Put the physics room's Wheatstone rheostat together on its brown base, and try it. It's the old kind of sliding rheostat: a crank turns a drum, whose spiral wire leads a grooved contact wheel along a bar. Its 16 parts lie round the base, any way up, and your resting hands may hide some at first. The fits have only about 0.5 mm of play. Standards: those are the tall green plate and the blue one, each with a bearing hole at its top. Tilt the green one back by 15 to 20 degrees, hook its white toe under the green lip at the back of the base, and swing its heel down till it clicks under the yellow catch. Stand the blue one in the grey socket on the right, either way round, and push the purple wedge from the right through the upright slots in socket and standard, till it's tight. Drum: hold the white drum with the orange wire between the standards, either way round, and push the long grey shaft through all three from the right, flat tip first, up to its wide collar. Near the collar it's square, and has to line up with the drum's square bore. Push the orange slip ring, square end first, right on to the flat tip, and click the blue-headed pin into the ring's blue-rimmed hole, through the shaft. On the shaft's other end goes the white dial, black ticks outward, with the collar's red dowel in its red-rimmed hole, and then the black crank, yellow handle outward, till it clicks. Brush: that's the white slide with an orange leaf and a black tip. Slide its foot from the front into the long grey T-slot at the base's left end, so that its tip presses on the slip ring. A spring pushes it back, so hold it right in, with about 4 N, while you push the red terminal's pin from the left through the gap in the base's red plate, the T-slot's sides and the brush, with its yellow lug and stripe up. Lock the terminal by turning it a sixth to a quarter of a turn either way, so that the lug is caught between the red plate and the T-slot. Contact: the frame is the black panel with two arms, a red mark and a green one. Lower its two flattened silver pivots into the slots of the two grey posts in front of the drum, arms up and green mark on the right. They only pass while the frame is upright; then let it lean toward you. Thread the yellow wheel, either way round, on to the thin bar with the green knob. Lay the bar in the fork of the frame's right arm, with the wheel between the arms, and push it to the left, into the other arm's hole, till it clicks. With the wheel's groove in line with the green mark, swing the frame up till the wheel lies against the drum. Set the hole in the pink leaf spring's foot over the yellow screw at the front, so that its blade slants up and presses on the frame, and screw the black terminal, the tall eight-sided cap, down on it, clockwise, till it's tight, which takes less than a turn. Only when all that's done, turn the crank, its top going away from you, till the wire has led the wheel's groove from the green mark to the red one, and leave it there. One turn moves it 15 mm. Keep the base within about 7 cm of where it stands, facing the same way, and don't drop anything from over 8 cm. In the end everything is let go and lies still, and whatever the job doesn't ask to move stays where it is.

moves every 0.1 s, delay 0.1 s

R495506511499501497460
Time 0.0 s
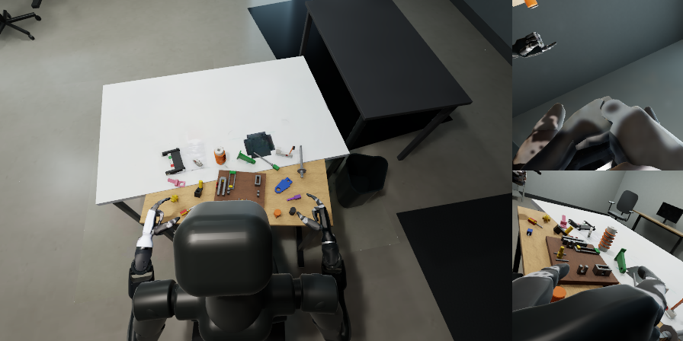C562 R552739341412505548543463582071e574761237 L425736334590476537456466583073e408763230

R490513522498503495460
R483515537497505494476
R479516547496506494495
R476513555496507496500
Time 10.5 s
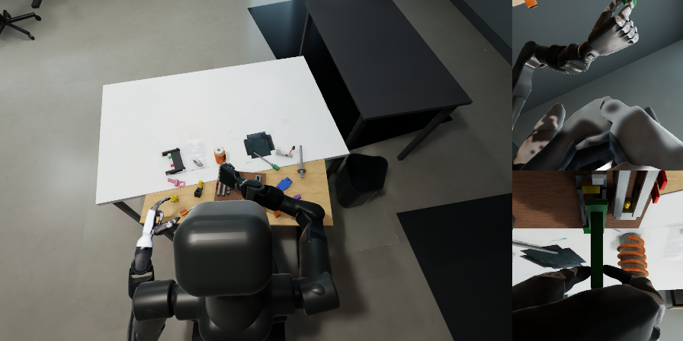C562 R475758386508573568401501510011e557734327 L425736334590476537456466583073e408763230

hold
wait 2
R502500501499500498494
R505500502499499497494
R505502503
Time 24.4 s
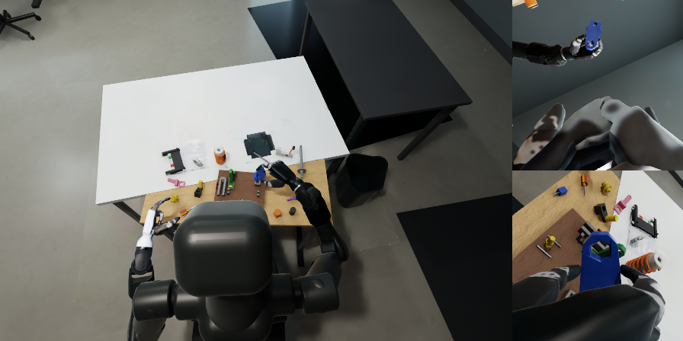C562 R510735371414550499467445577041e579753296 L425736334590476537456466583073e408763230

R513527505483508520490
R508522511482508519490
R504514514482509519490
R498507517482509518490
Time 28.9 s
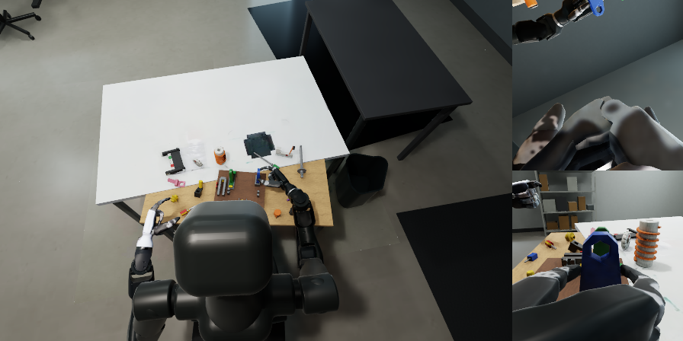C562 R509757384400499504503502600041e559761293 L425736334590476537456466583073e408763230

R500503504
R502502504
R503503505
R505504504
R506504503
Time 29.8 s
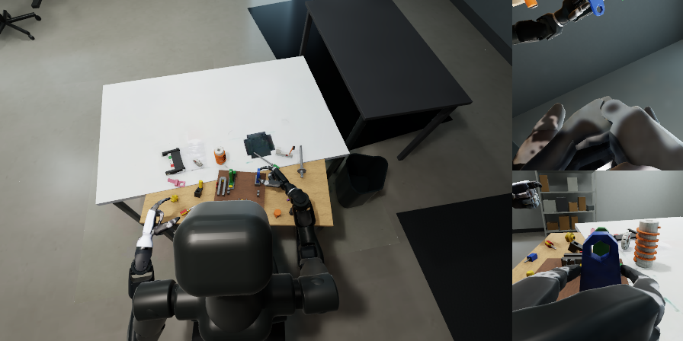C562 R509757384400498503503502600041e560761293 L425736334590476537456466583073e408763230

R500503498
R498503499
R501504501
R503503503
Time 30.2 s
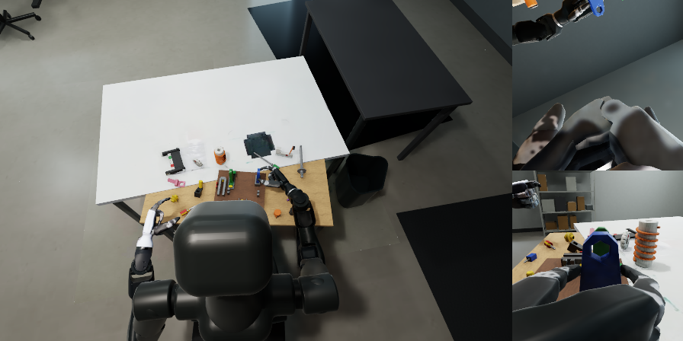C562 R509757384400499504504502600041e561761293 L425736334590476537456466583073e408763230

R503502502
R502502501
R502502500
R502502500
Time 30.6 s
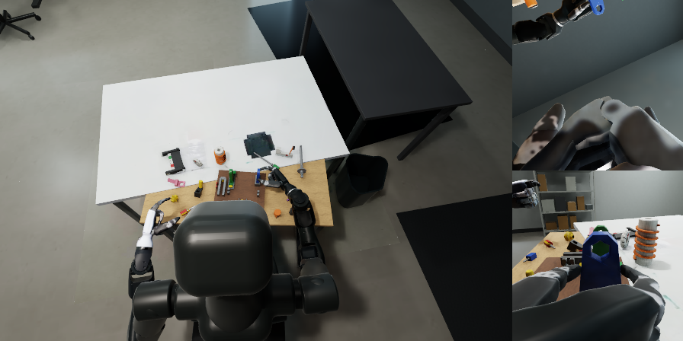C562 R509758385400499504504503600041e561761293 L425736334590476537456466583073e408763230

R502502500
R502501500
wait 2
R501503500
R500506501
R500508501
R500510501
R500512501
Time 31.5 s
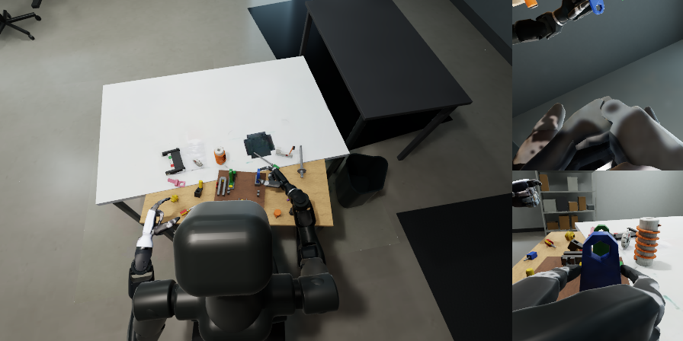C562 R509758385400498503503501600041e561761293 L425736334590476537456466583073e408763230

R500500500500500500490
R500500500
hold
hold
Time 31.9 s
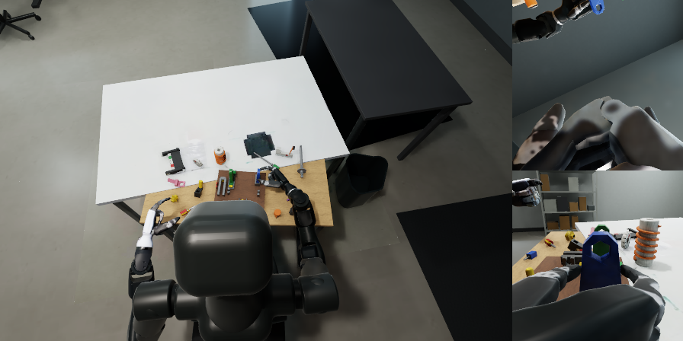C562 R509758385400498503503500600041e561761293 L425736334590476537456466583073e408763230

hold
R499505500
R498507499499501499490
R499509499
R500511500
R500511500
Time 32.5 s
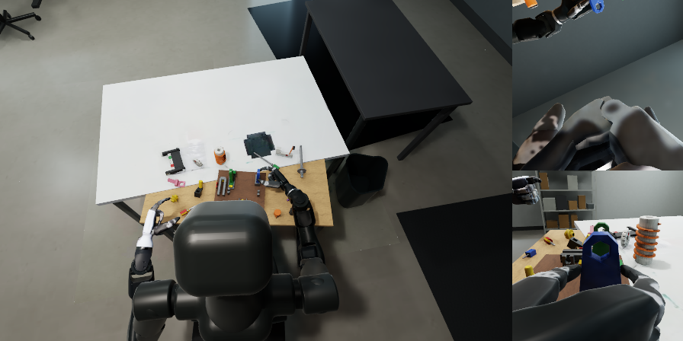C562 R509760385400499503503501600041e561761293 L425736334590476537456466583073e408763230

R500509500
R500508500
R500508500
R500507500
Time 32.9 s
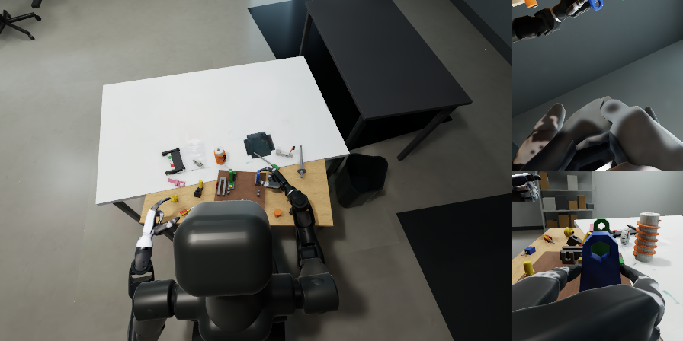C562 R509761385400499503503500600041e560761293 L425736334590476537456466583073e408763230

R500500500500500500490
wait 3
R499504500499500500490
R500507500498501500490
R500508500497501500490
R500509500
R501509501
R501509500
R501508500
R501508500
R501508500
R501508500
R501508500
R501507500
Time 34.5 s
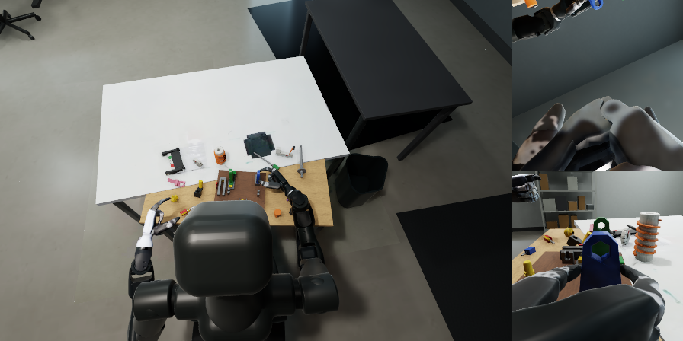C562 R509762385400498503503501600041e560761293 L425736334590476537456466583073e408763230

R501506500
R501506500
R501506500
R500503500499500500528
R499500500500500500528
R499501498500500500519
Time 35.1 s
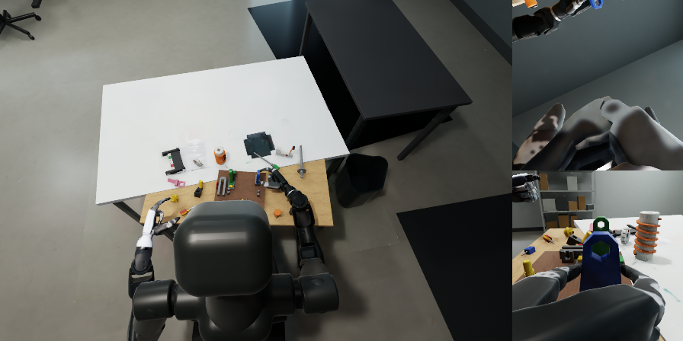C562 R510764385400499504504503600056e560761293 L425736334590476537456466583073e408763230

R497495497501499501505
R502490497
R508487498
R516482498
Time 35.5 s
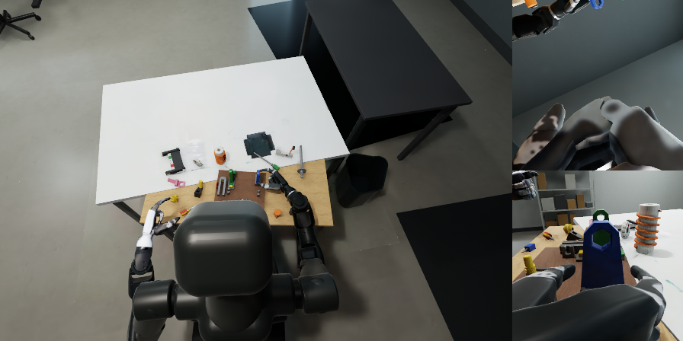C562 R510764384400500504504504600058e561761292 L425736334590476537456466583073e408763230

R523480498
R533481495504498494500
R540484491506496487500
R542490488507494480500
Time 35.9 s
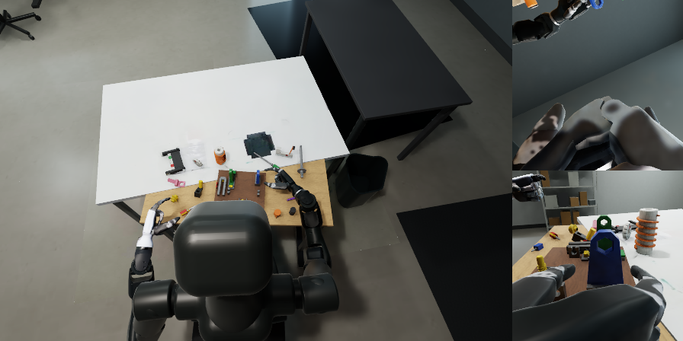C562 R520759382400506501501501600058e570759292 L425736334590476537456466583073e408763230

R540497486507493476500
R537501484506492475500
R535503483505492475500
R537502483504492475500e544473493
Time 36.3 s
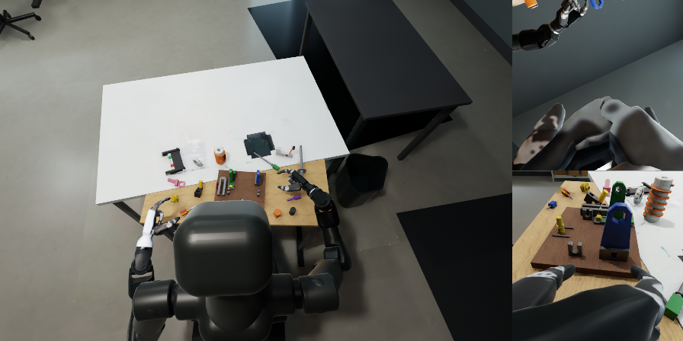C562 R535762377408538495493496600058e586752290 L425736334590476537456466583073e408763230

R537501482504492475500e542471493
R540502481503492474500
R540502481502492474500
R533503483501492478500
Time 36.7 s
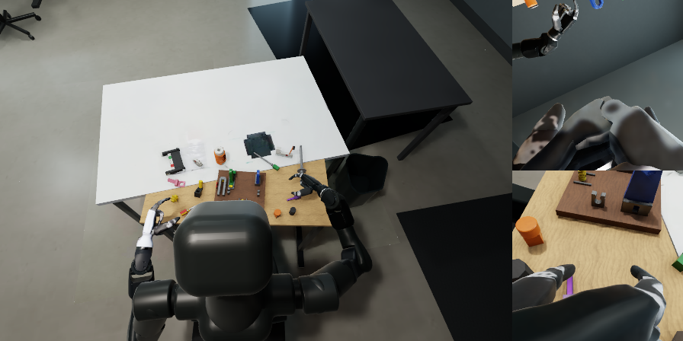C562 R549765371426567489484498599058e599743288 L425736334590476537456466583073e408763230

R527503485501493482500
R515506488501495488500
R506508490500496492500
R499506493500496496500e498504496
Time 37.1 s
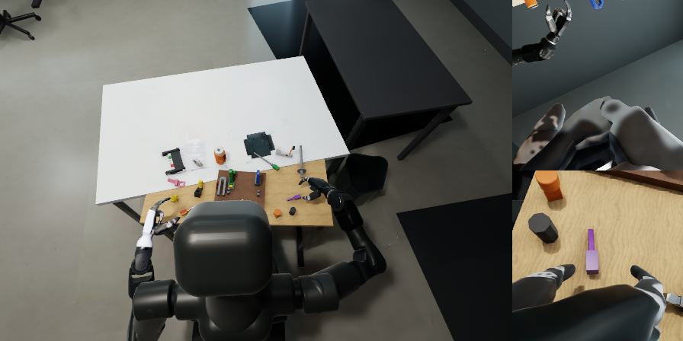C562 R558769367441580487479501598058e605738286 L425736334590476537456466583073e408763230

R496500496500497499500e496505498
R494497498
R493497498
R494497498
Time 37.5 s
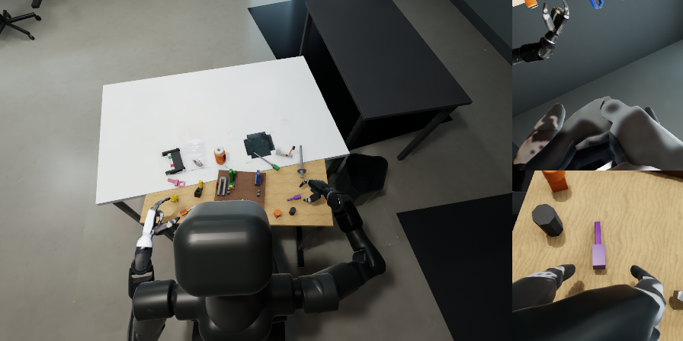C562 R558770366443581485478502598058e605738285 L425736334590476537456466583073e408763230

R494496499
R495497499
R497498500
R498498500
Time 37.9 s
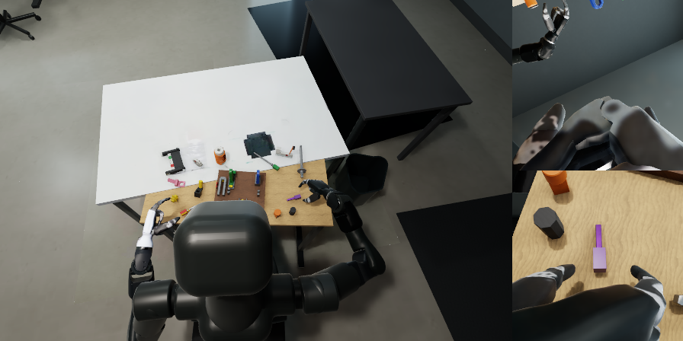C562 R557770366443581485477502597058e604738285 L425736334590476537456466583073e408763230

hold
hold
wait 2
R497508499501500500468
R495515498501499501468
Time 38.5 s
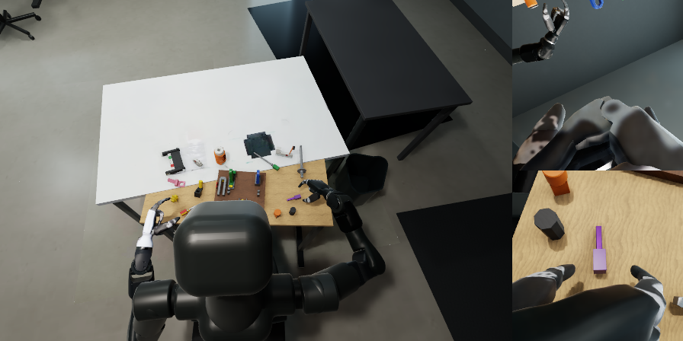C562 R557770366443581485476501597048e604739285 L425736334590476537456466583073e408763230

R493518497500499501483
R494519497
R495516497
R495513498e489512497
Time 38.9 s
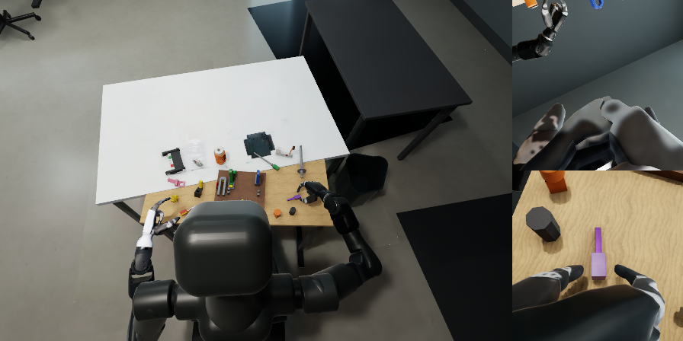C562 R554775365442580485475500597032e602742284 L425736334590476537456466583073e408763230

R497509499e491510498
R497505499
R499502499
hold
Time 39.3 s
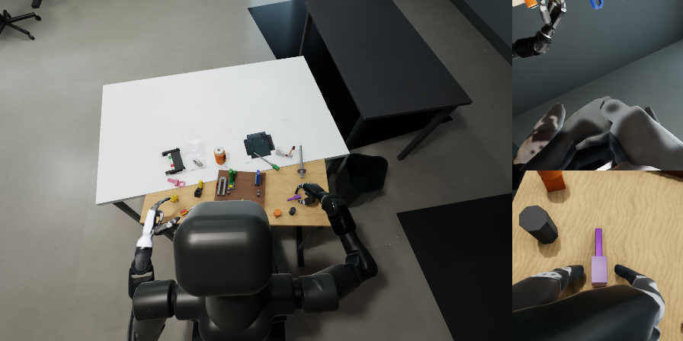C562 R553777365442580485475500597032e600744284 L425736334590476537456466583073e408763230

hold
R501501499499501500471
R501501499499501500471
R500501500500500500490
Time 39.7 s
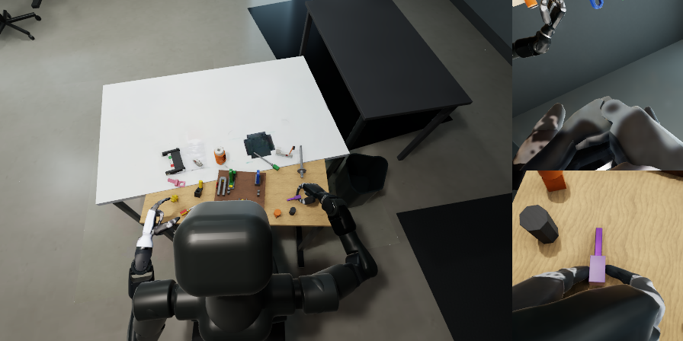C562 R553777365442580485475501597014e600744283 L425736334590476537456466583073e408763230

R500500500500500500490
R500500500500500500490
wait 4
R501491500 L509507508499506506460
R501482500 L518514517498512513460
R501471505501501499490 L524519524498516518460
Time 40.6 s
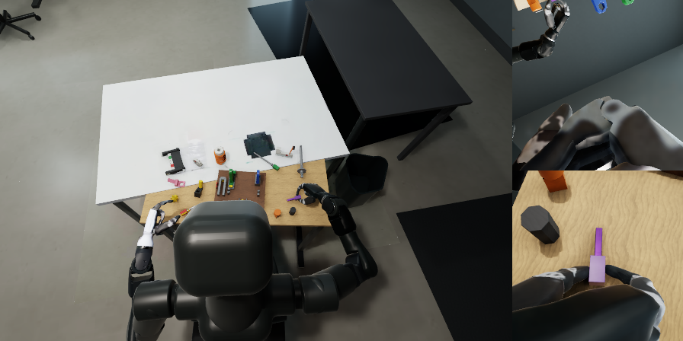C562 R553776364442580484475502597014e600743284 L428739336593484532464466587036e405763234

R501463510502501499490 L524518527499517521468
R495458525505505499490e492497523 L524518529499517522479
R490457536508509499490e481503531 L523516529499517522500
R472471534506511508490 L526512530501517523500
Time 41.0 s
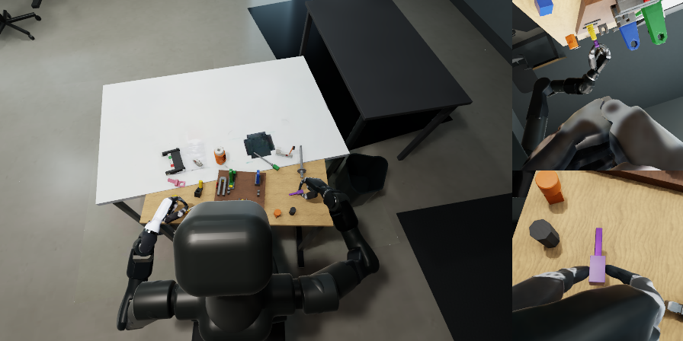C562 R555763372444582492484499599014e596744289 L438749345599512510495464593000e396760250

R459486525504511515490 L528509531502516523500
R452514521500512516490e420547512 L535505532503516523500
R446534521497511515490 L540504531504516522500
R446536513495506512490 L547503528504517522500
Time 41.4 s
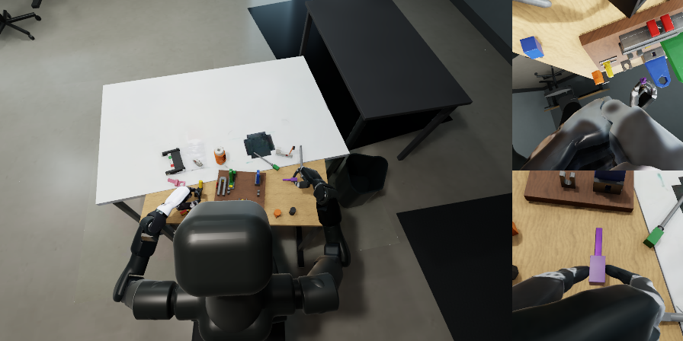C562 R543765382433574505502495600014e577754295 L451756355590543489526468591000e392756271

R453527508496503507490e447516505 L551503525503517522500
R464515505497502504490e456511504 L553504520503516521500
R468506504498501504490 L554506517504516521500
R472500503 L549513512504514521500
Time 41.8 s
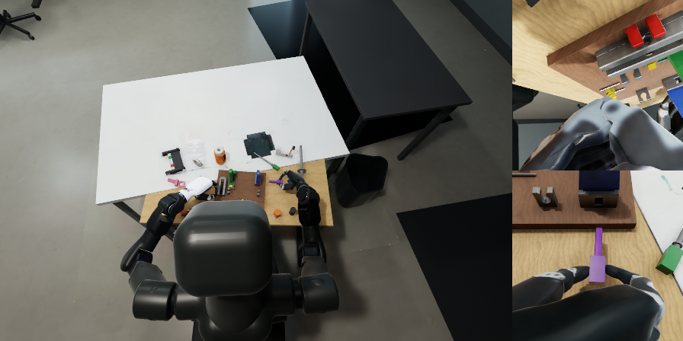C562 R531774383430571505507500600014e561760295 L466761361571566475550478584000e396752290

R479498503 L545517509503513521500
R488498502e476502503 L530519505502509514500
R494498501e476502502 L518520504502505506500
R494497501 L508519502e511508497
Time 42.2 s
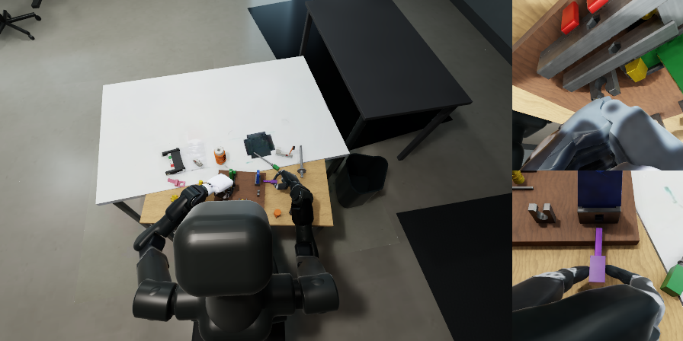C562 R526774384429571505508501600015e553761296 L480770365549581469566489574000e406749304

R494497501 L502521500e507509493
R497498501e484500503 L503516497
R499498501e481500503 L501512498
R495498501 L499510499
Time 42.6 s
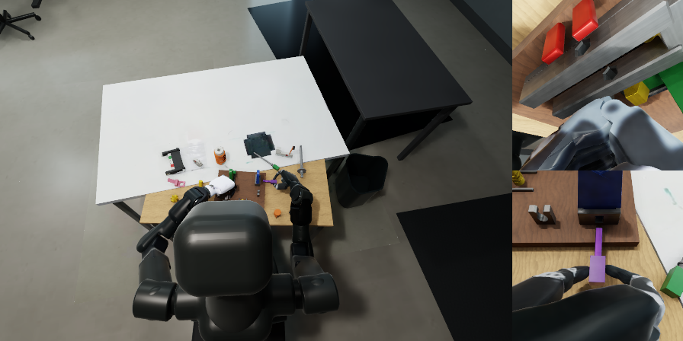C562 R526773384429570505508501600015e549761296 L480775365549582469566488574000e407751303

R496499500 L499511497
L498513496
R502501500e487499502 L497514495
Re487499502 L497514495498500502500
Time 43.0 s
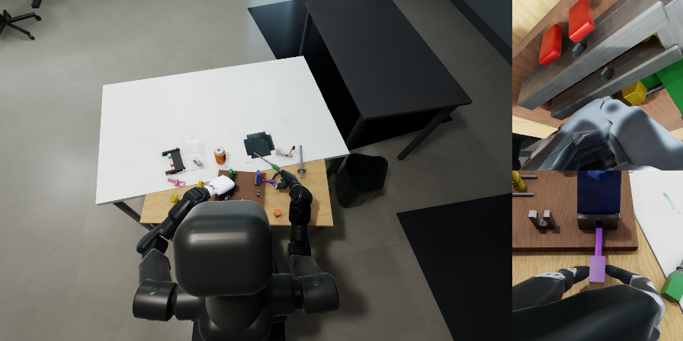C562 R525773384429570505507500600015e546761296 L480775365550581470566486574000e407751302

R498499500 L498513496497499502500
L498513496497499502500
R502501500 L498513496497500502500
L498513496497500502500
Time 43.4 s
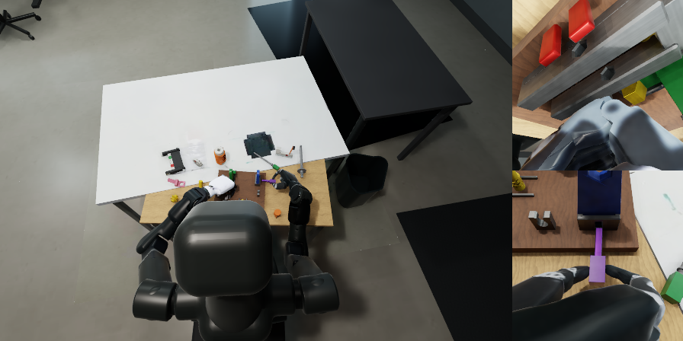C562 R524773384428569505507501600015e544761296 L480775365550581470566486574000e407752302

L498513496497499502500
L498513496497499502500
L498513496497499502500
L498513496497499502500
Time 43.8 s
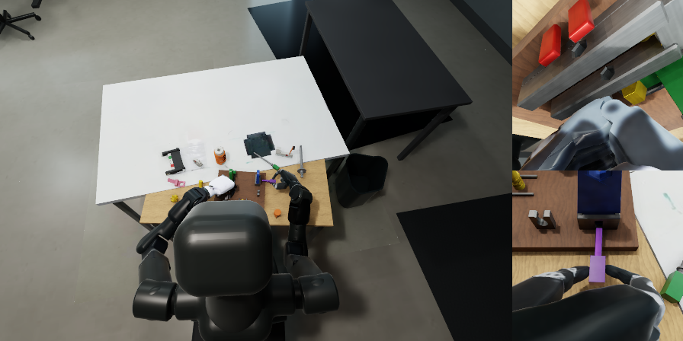C562 R525773384428570505507500600015e544761297 L480775365550581470566486574000e407752302

R500499501499497499490 L498513496497499502500
R500498502498495499490 L498513496497499502500
R498498503499496499490 L498513496497499502500
R497498504 L498513496497499502500
R494499502 L498513496497499502500
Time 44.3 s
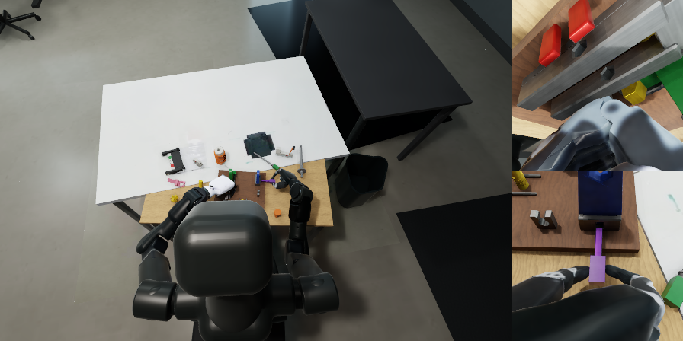C562 R524773384429570500503503600015e544760299 L480775365550581470566486574000e407752302

R493499501 L498513496497499502500
R492500501 L498513496497499502500
R492499501e489499501 L498513496497499502500
R492499501e489499501 L498513496497499502500
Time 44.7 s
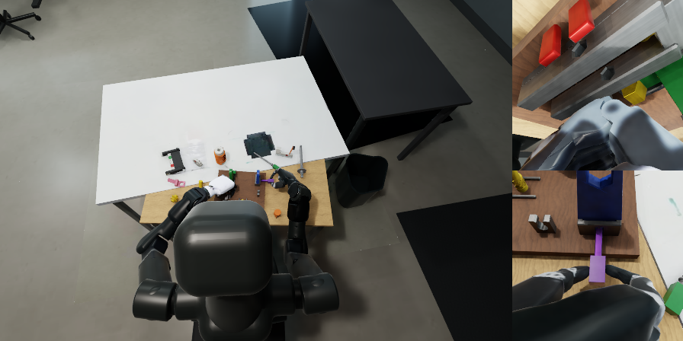C562 R522773385430571500502502600015e543760299 L480775365550581470566486574000e407752302

R491499501 L498513496497499502500
R492499501 L498513496497499502500
R493499501 L498513496497499502500
R493500501 L498513496497499502500
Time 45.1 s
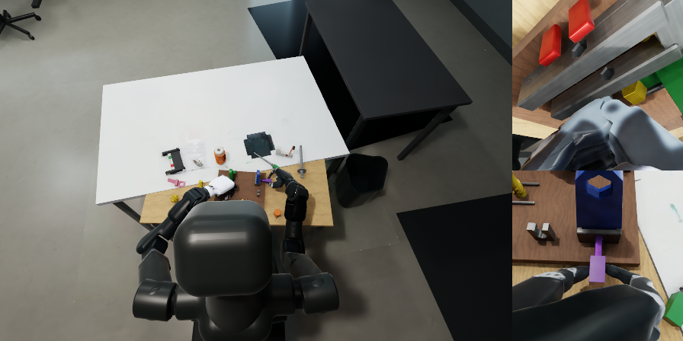C562 R519773385429571500502502600015e540760299 L480775365550581470566486574000e407752302

R493500501 L498513496497499502500
R492500501 L498513496497499502500
R491499501 L498513496497499502500
R492499501 L498513496497500502500
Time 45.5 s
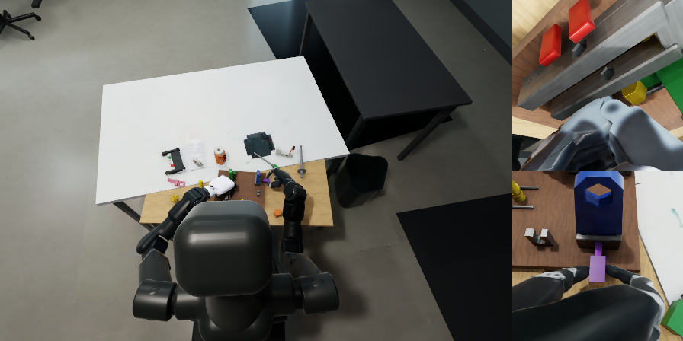C562 R517773385429571500502502600015e538760299 L480775365550581470566486574000e407752302

R492499501 L498513496497500502500
R491500501 L498513496497499502500
R491500501 L498513496497499502500
R494500501 L498513496497499502500
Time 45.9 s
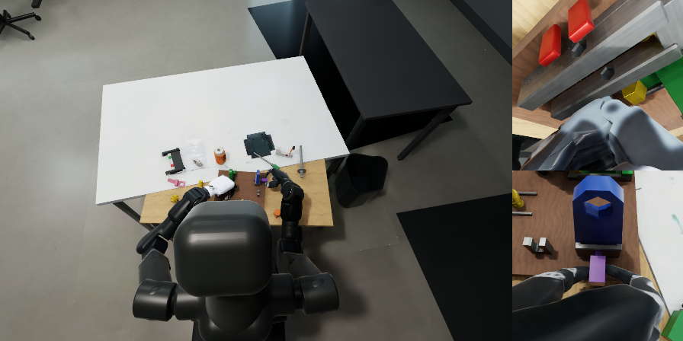C562 R515773385429571500502502600015e537759299 L480775365550581470566486574000e407752302

R496500501 L498513496497499502500
R500500500 L498513496497499502500
L498513496497499502500
L498513496497499502500
L498513496497499502500
R497500500 L498513496497499502500
R493499499 L498513496497499502500
R491499499 L498513496497499502500
R489498499 L498513496497499502500
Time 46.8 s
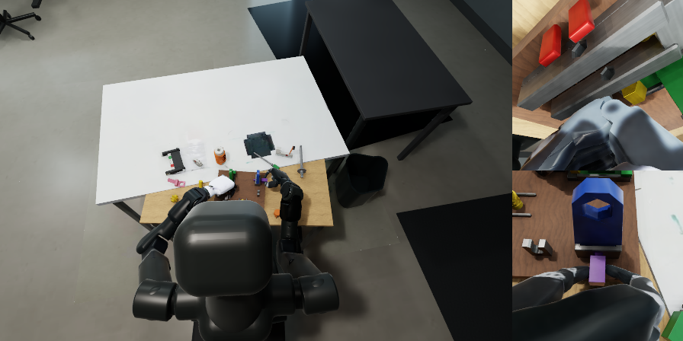C562 R515773385430571500503502600015e536759299 L480775365550581470566486574000e407752302

R490499499 L498513496497499502500
R490499499 L498513496497499502500
R490499500 L498513496497499503500
R491499500 L498513496497499503500
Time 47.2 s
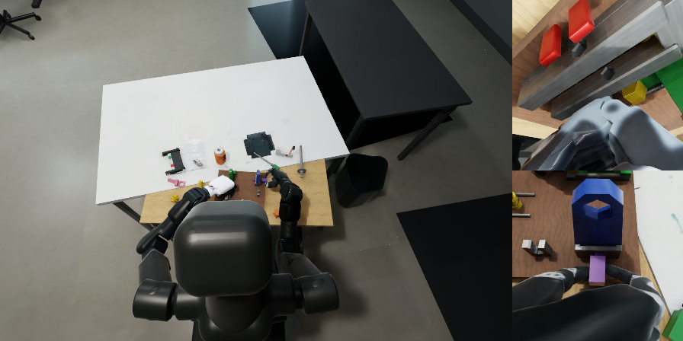C562 R515773385430572501504502600015e536759299 L480775365550581471566486574000e407752302

R490499500 L498513496497500502500
R490499500 L498513496497500502500
R490499500 L498513496497500502500
R491499499 L498513496497499502500
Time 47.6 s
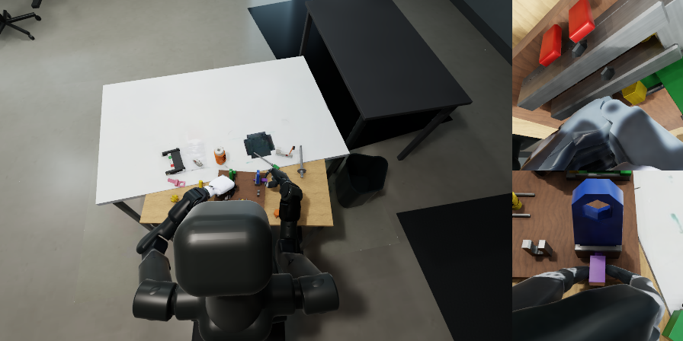C562 R515773385430572501504502600015e536759299 L480775365550581471566486574000e407752302

R492499500 L498513496497499502500
R494500500 L498513496497500502500
R492499500 L498513496497500502500
R490499500 L498513496497500502500
R490499500 L498513496497499502500
R490499500 L498513496497499502500
R490499500 L498513496497499502500
R490499500 L498513496497499503500
R490499500 L498513496497499502500
R490499500 L498513496497500502500
R490499499 L498513496497500502500
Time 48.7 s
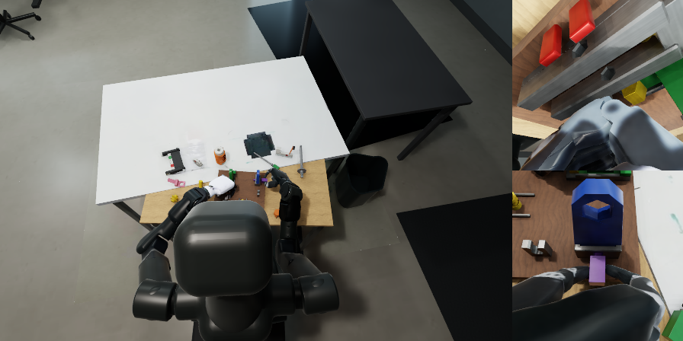C562 R514773385430572501504502600015e536759299 L480775365550581471566486574000e407752302

R490499500 L498513496497499502500
R495500500500499500528 L499498498499500501500
R500500500500500499528 L500482500500500500500
R500500499500500499517 L498470500500500499500
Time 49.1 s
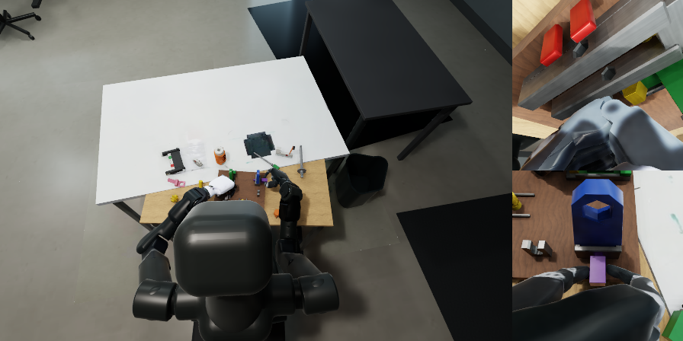C562 R514773385430572501503502600023e536759299 L480774364550581470566487574000e407751302

R502500498500501500505 L496461502500499497500
R504495500 L478460506499494489500
R506490502 L463463507497490482500
R510484504 L446471507496486480500
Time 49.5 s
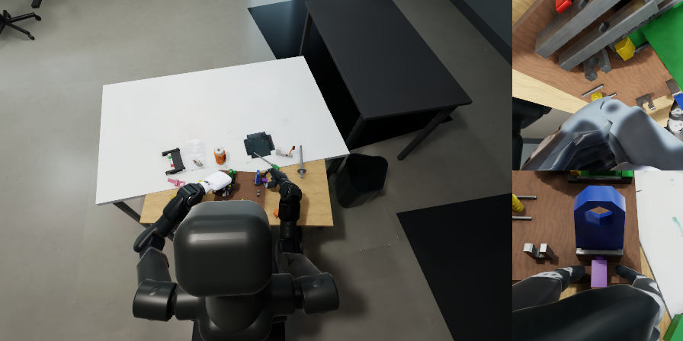C562 R513772385430571499502503600032e536759300 L476757365563571470560479578000e402749301

R514478507 L438480504496484481500
R523476516501505497500e503488519 L434482500498484482500
R528476524501508495500e500484524 L433483497500485483500
R527484530500513492500 L438485494501487486500
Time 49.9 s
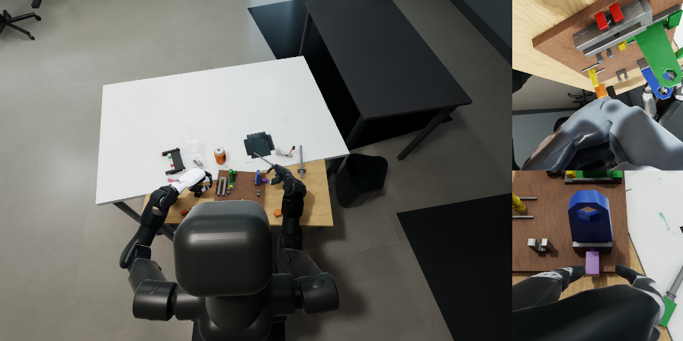C562 R521765389433574504509503600032e537756305 L453747366585550484536467587000e392750288

R526494533498517489500 L442488492502488489500
R522500530497517486500 L454491491502491492500
R518502525496515484500e477479521 L463494491501492494500
R510501518495512483500e471479518 L474496493501494496500
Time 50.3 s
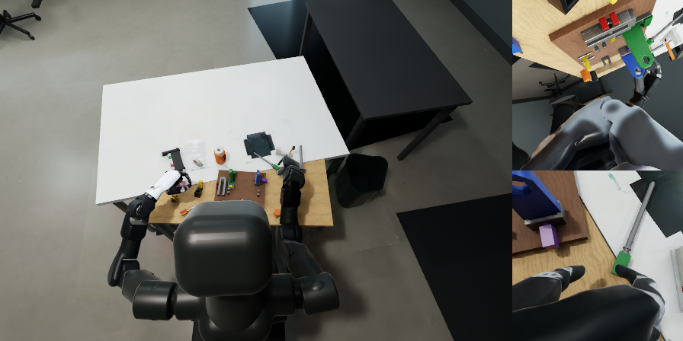C562 R535767401453587514534503594032e534750313 L436741364592538496520461590000e386750277

R498501513494508485500 L480496494501496497500
R490500510495504487500 L489497496
R492500508496503488500 L494499498
R494499504498501494500e483490505
